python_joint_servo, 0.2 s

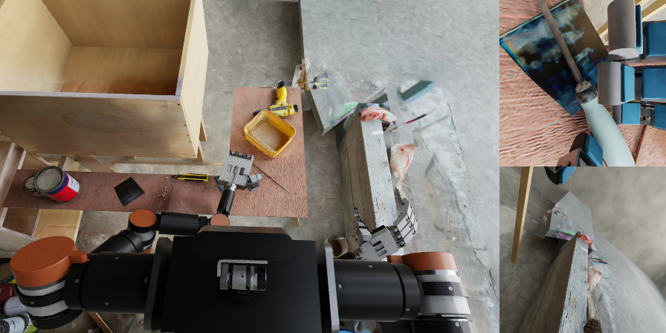R joints 87 -86 30 68 -98 -129 -29, 287 -477 64, 80 1 -60, -1 100 1, 142, tips -102 -34 149, -164 -200 127, -135 -219 125, -105 -237 123. L joints 41 109 16 -58 32 75 -107, 436 0 15, 0 0 -100, 95 31 0, 0, tips -101 69 134, -92 105 129, -46 83 80, -23 99 68. Camera -39 -4 1111, 44 0 -90, 3 -100 2
right.servo_j([1.512, -1.499, 0.532, 1.178, -1.702, -2.245, -0.511])
right.gripper.move(0.142)
right.move_thumb(-0.102, -0.034, 0.149)
right.move_index(-0.164, -0.200, 0.127)
right.move_middle(-0.135, -0.219, 0.125)
right.move_ring(-0.105, -0.237, 0.123)
left.servo_j([0.712, 1.902, 0.282, -1.010, 0.564, 1.310, -1.859])
left.gripper.move(0.000)
left.move_thumb(-0.101, 0.069, 0.134)
left.move_index(-0.092, 0.105, 0.129)
left.move_middle(-0.046, 0.083, 0.080)
left.move_ring(-0.023, 0.099, 0.068)

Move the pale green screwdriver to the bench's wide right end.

left.servo_j([0.696, 1.902, 0.255, -1.052, 0.553, 1.329, -1.817])
left.move_index(-0.093, 0.105, 0.129)
